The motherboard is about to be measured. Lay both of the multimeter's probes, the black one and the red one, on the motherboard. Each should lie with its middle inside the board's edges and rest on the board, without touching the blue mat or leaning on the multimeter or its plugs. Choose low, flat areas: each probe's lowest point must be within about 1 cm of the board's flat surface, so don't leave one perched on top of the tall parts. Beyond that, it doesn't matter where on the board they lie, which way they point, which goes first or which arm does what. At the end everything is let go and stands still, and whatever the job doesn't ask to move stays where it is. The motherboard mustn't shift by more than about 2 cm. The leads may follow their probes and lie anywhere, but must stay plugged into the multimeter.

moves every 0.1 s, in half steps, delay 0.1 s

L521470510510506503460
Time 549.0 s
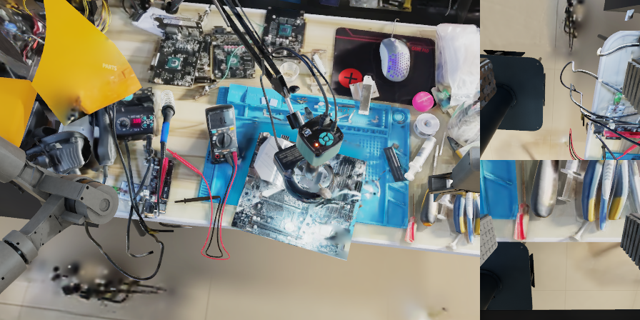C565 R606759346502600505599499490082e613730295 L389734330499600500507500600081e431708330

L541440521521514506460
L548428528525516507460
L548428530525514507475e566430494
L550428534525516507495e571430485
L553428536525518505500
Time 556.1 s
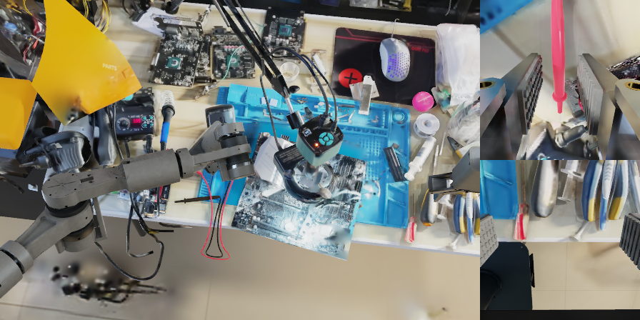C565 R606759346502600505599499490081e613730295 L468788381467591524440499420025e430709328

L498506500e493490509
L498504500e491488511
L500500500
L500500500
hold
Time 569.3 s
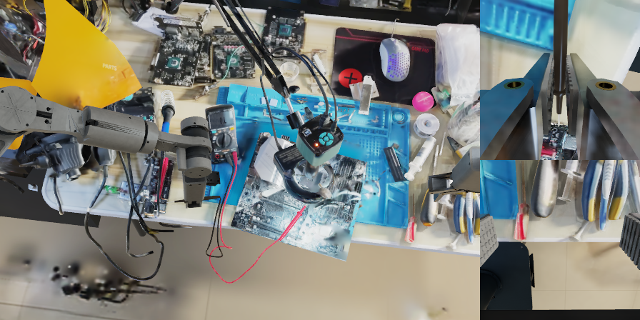C565 R606759346502600505599499490081e613730295 L473789358491600499512500401007e421667344

L505468495500500500493
L528452484498516496493
L549446474493532495493
L557444469493536495493
L557444469493536495493
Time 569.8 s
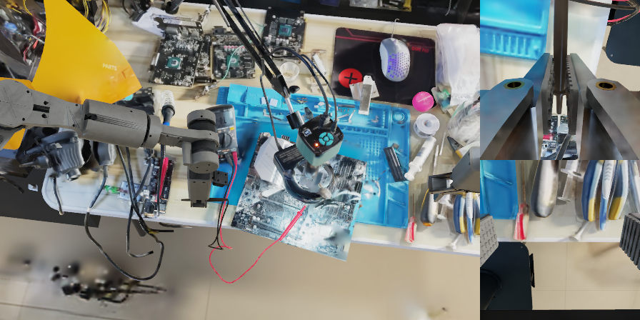C565 R606759346502600505599499490081e613730295 L480777353493600497493496400007e423662343

L555444469493534495493
L557444469493534495493
L532470482498520496493
L509492495
hold
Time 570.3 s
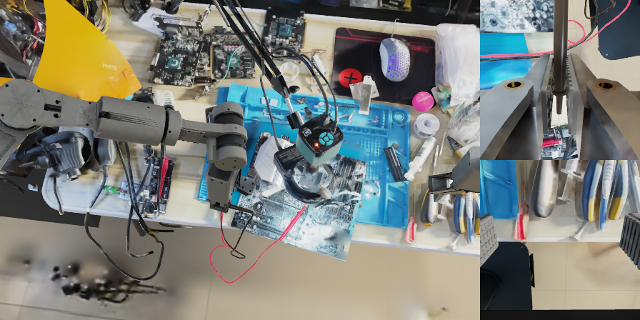C565 R606759346502600505599499490081e613730295 L491767347495600494470493405007e428658341

hold
hold
L500502502500502500493e502502500
L502504502500508500493e500504500
L504508503502518498493e500508500
L505514505502526496493e496508502
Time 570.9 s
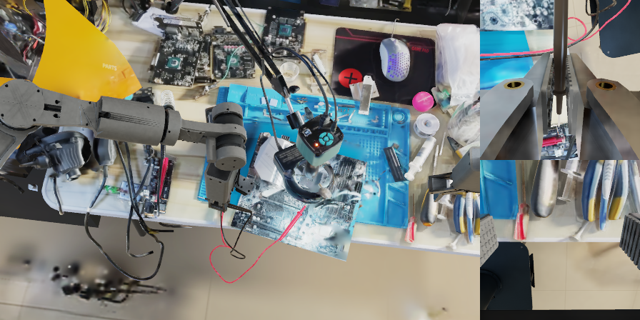C565 R606759346502600505599499490081e613730295 L491767348495600495464494407007e428659341

L505516505502532496493e496512502
L507518507503538496493e496514502
L509522507503544494493e496516502
L509524507503548494493e494518503
L509524507503550496492e496520502
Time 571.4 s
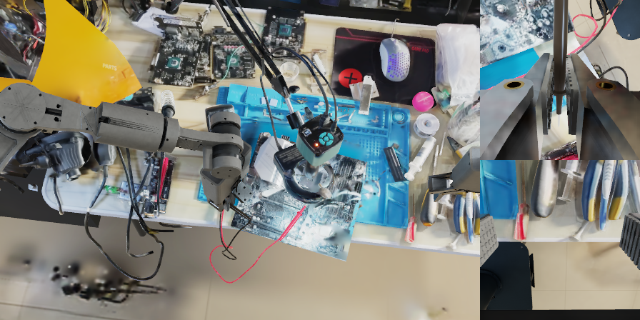C565 R606759346502600505599499490081e613730295 L493773350499600499431499428007e427663342

L513524505503554496492e496520502
L514524502505556493492e494520503
L512524503505554493492e492520503
L512522503505554495492e494520503
L512520503507552495492e494520501
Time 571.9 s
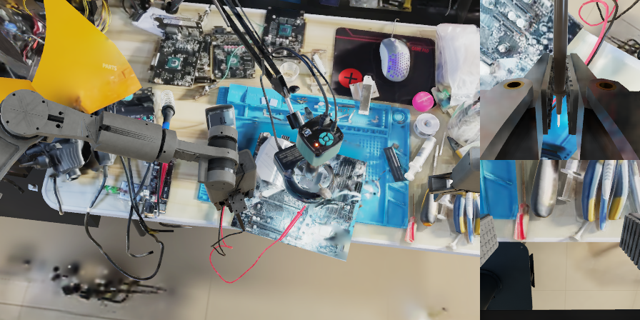C565 R606759346502600505599499490081e613730295 L497779351505600503404506473007e426668342

L512518501507548495492e494518501
L512518499506546497492e496516500
L512516499506542497492e498516500
L510514499504534498492e496514500
L508510497504528498492e496510500
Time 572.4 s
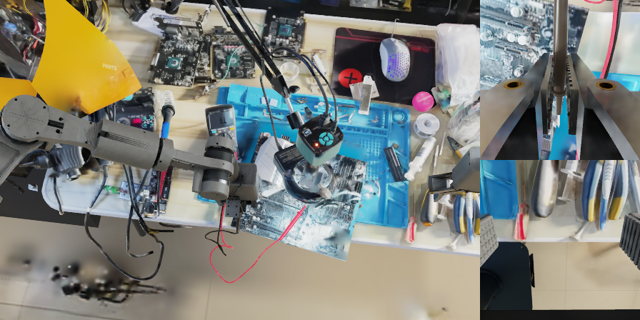C565 R606759346502600505599499490081e613730295 L500783351510599506402509515007e425672342

L506508497504520498492e496506500
L502504500502510500492e498504500
Le500502500
hold
hold
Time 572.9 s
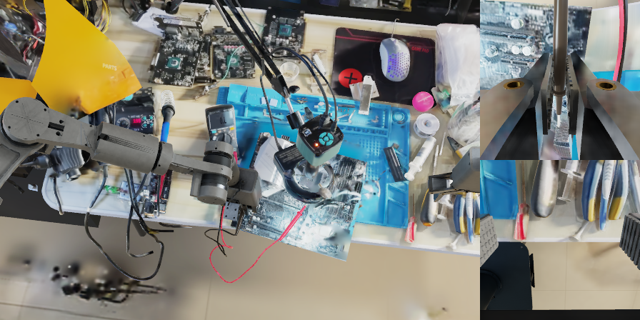C565 R606759346502600505599499490081e613730295 L501784351512599507404510525007e424673342

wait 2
L500504500
L500506500
L500504500
L502504500
L502504500
hold
L500504500
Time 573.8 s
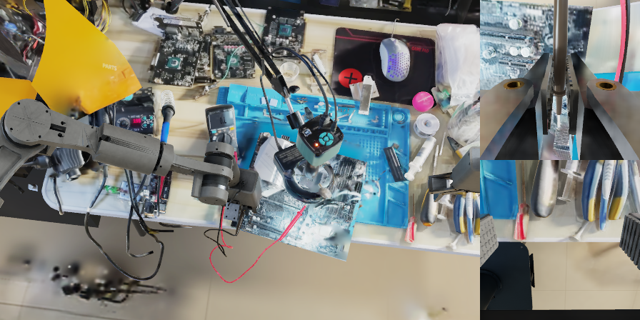C565 R606759346502600505599499490081e613730295 L502785351512599507404510525007e425674342

L500504500
L500504500
L500506500
L500506500
L500504500
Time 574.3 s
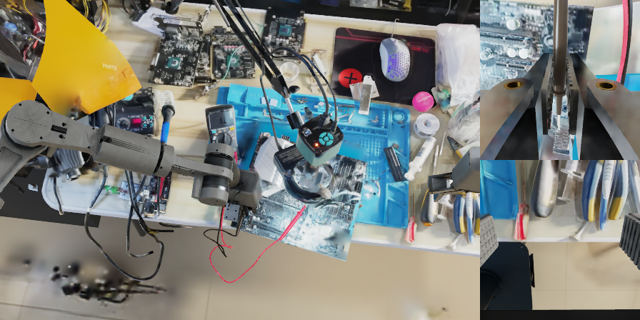C565 R606759346502600505599499490081e613730295 L502786351512599507404510525007e425675342

L502504500
L502506500
L500506500
L500504500
L500500500
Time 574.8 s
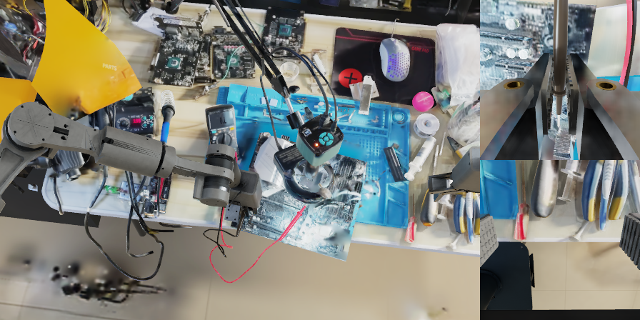C565 R606759346502600505599499490081e613730295 L502787351512599507404510525007e425675342

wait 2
L498498500
L498496498
hold
L500500500500500500514
L500500500500500500510
L496484497500500500509
L493468495
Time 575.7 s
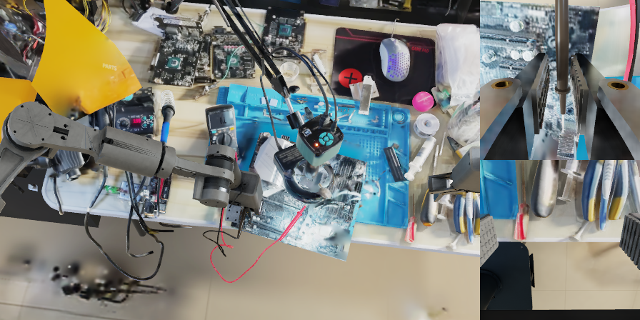C565 R606759346502600505599499490081e613730295 L501786350512599506404510525015e424673342

L486442488
L479420478
L478412481
L475412479
L489450489
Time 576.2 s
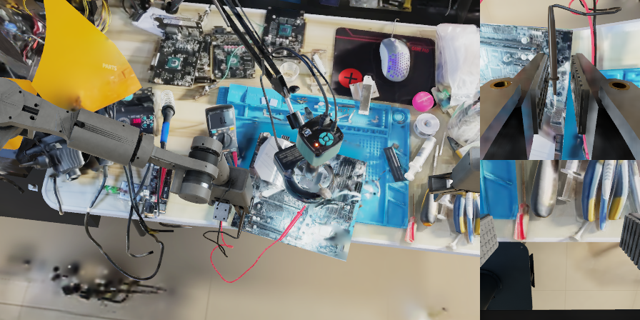C565 R606759346502600505599499490081e613730295 L496767345512599506404510525015e418663345

L500486498
hold
hold
hold
hold
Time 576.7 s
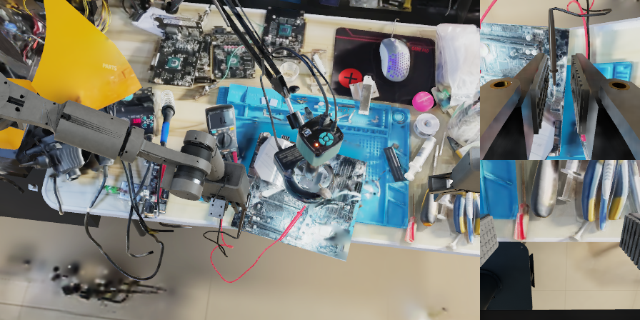C565 R606759346502600505599499490081e613730295 L496764345512599507404510525015e416659345

hold
hold
hold
hold
hold
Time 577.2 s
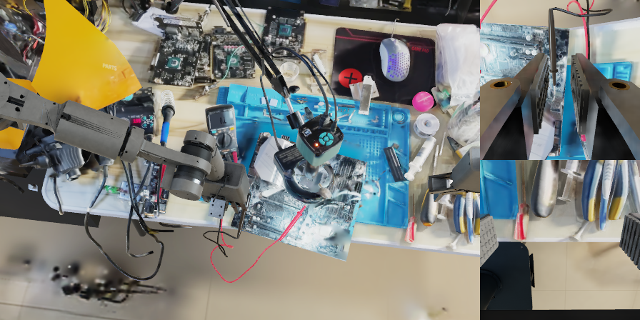C565 R606759346502600505599499490081e613730295 L496764345512599507404510525015e416659345

hold
hold
hold
hold
hold
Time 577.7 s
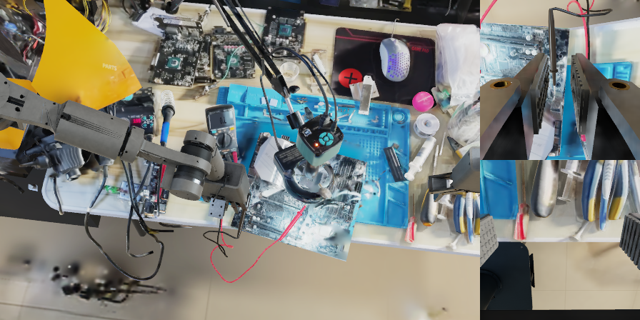C565 R606759346502600505599499490081e613730295 L496764345512599507404510525015e416659345

done
